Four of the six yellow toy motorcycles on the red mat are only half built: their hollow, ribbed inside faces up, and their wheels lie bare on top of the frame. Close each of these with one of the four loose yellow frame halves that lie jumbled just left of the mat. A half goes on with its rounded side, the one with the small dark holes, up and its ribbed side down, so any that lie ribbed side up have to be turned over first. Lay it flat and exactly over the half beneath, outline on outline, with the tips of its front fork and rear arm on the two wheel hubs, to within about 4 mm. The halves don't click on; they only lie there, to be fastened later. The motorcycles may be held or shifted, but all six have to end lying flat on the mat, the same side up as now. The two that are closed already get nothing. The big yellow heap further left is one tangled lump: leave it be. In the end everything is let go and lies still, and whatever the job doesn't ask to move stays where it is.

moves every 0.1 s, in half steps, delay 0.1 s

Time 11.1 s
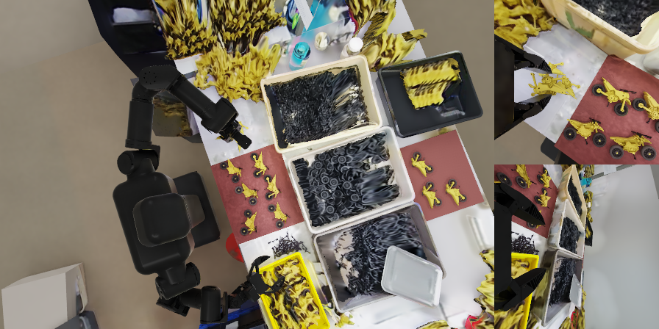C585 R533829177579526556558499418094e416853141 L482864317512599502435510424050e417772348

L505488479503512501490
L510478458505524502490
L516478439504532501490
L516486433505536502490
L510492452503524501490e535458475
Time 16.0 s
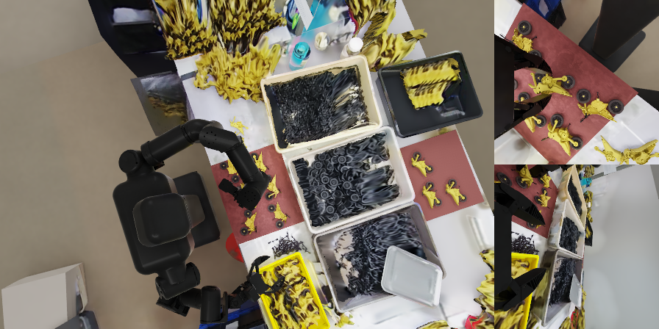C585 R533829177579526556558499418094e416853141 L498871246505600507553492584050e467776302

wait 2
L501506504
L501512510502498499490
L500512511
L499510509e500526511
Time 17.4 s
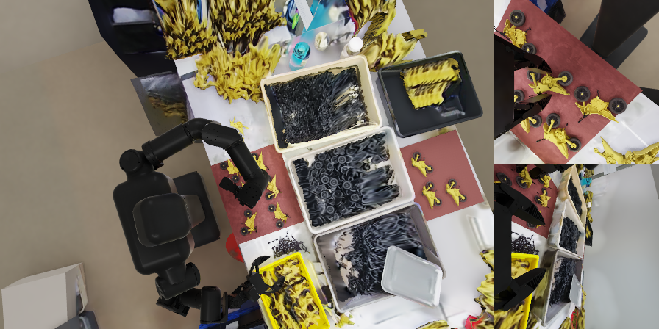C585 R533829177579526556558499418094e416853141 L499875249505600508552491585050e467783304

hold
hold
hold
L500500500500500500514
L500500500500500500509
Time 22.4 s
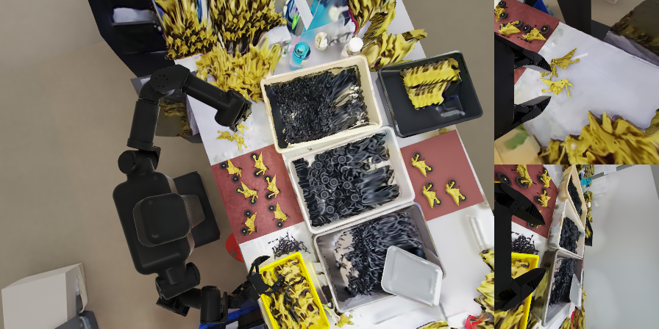C585 R533829177579526556558499418094e416853141 L487868329498598482559515579058e422776347

L499506509
L497506510
L496506508498502501500
L499502503
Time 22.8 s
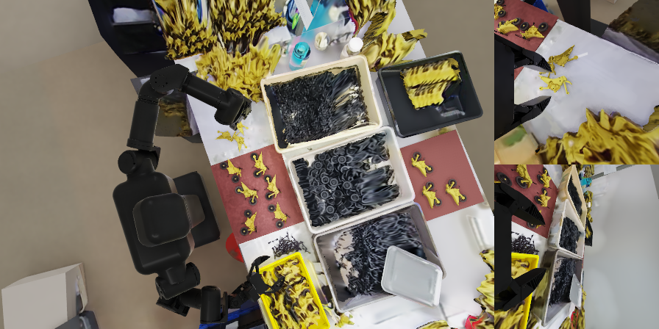C585 R533829177579526556558499418094e416853141 L487870331498598482560516579058e421776347

hold
hold
hold
L497480497503492501500
L495462498505484502500
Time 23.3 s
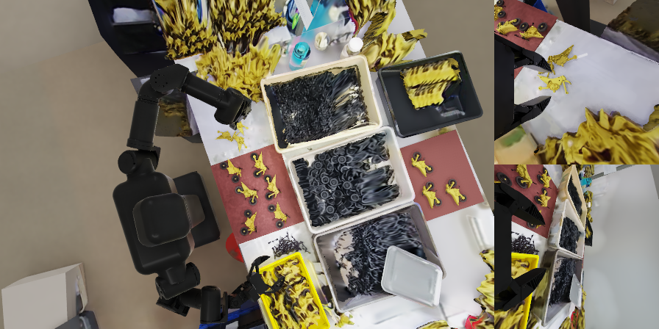C585 R533829177579526556558499418094e416853141 L486869331497598482557516580058e421776348

L480452486509480501500
L459456474511476500500
L446474468509474501500
L442492468509474501500e474482505
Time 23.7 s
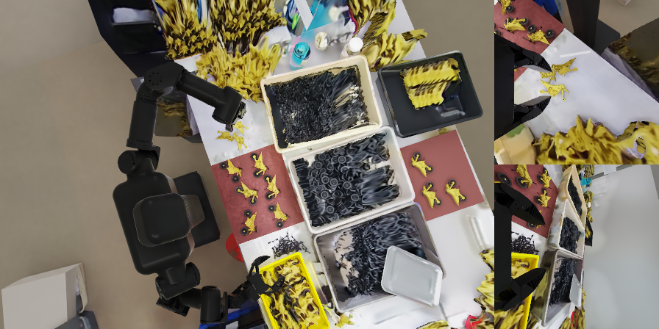C585 R533829177579526556558499418094e416853141 L479861327499599489542510590058e418774348

L456500478507482502500e479468501
L457508486509480501500
L455518482509478501500
L455520482507482502500
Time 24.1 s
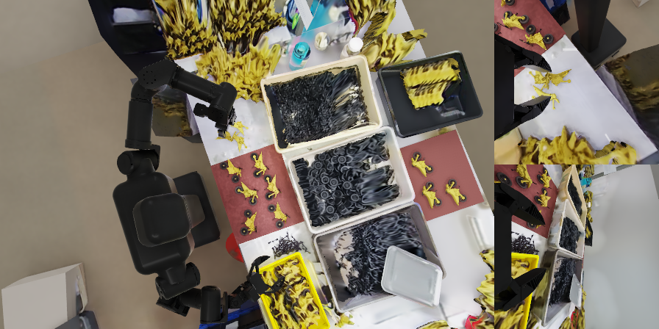C585 R533829177579526556558499418094e416853141 L470863322500600495527505596058e413772349

L475512490504492501500
L483514493503494501500
L485520493503492501500e492492501
L483522493503492501500e492494501
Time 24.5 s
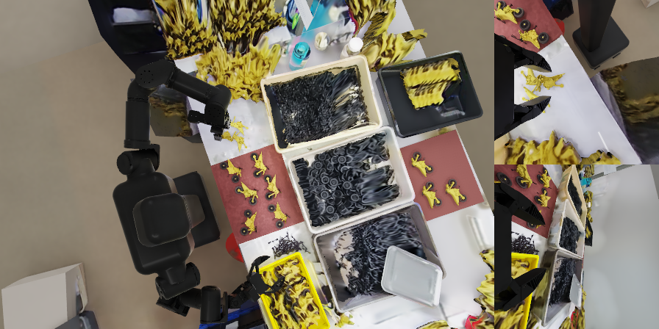C585 R533829177579526556558499418094e416853141 L466866320500600497521503598058e410773350

L485516495503494501500
L489512493502494499500
L492510494
L492510494500498500500
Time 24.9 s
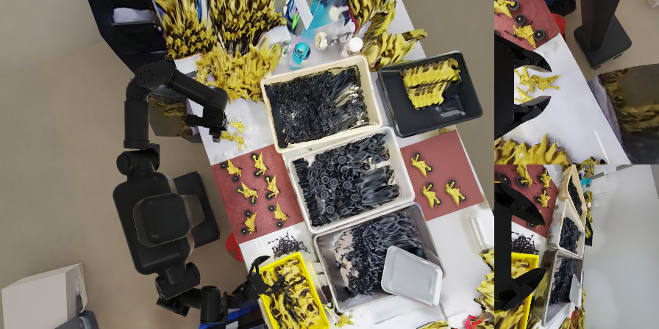C585 R533829177579526556558499418094e416853141 L464869319500600499517501599058e409773350

L492510496502496499500
L490512495
L492510494501496502500
L495506498
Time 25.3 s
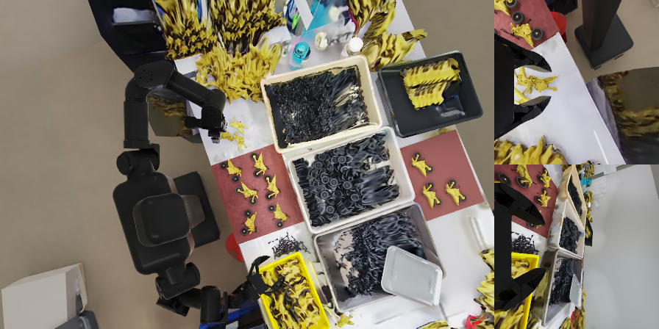C585 R533829177579526556558499418094e416853141 L463871319500600500514500599058e408773350

L497502499
hold
hold
L497518499500504500500
L497536499500508500500
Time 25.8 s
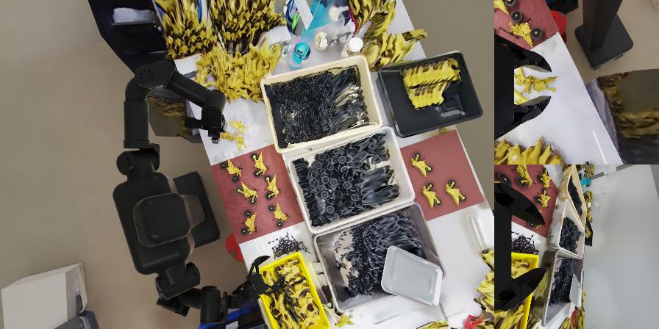C585 R533829177579526556558499418094e416853141 L462872319500600501514499599058e408774350

L496536495
L499526496
L499518498
L499512498
